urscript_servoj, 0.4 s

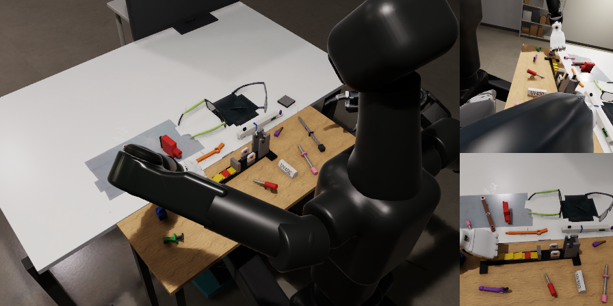R joints 2 -51 -14 -21 21 11 41, 325 -273 165, 0 96 -27, 98 6 20, 98, tips -29 53 169, -31 165 175, -33 99 117, -52 101 114, -69 103 109. L joints -93 48 -130 1 37 -10 18, 430 194 30, 24 10 -96, 0 -99 -11, 15, tips -7 92 172, -7 131 183, 6 98 122, 25 101 123, 44 103 122. Camera -267 552 1054, 55 -39 -74, -58 -81 0
servoj([0.0404, -0.8936, -0.2526, -0.3579, 0.3690, 0.1921, 0.7188]) # right
rq_move(0) # right
set_thumb([-0.029, 0.053, 0.169]) # right
set_index([-0.031, 0.165, 0.175]) # right
set_middle([-0.033, 0.099, 0.117]) # right
set_ring([-0.052, 0.101, 0.114]) # right
set_little([-0.069, 0.103, 0.109]) # right
servoj([-1.6148, 0.8418, -2.2762, 0.0225, 0.6399, -0.1739, 0.3196]) # left
rq_move(217) # left
set_thumb([-0.007, 0.092, 0.172]) # left
set_index([-0.007, 0.131, 0.183]) # left
set_middle([0.006, 0.098, 0.122]) # left
set_ring([0.025, 0.101, 0.123]) # left
set_little([0.044, 0.103, 0.122]) # left

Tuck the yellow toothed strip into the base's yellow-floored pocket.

servoj([-1.5665, 0.8462, -2.2723, 0.0624, 0.6649, -0.1520, 0.3909]) # left
rq_move(255) # left
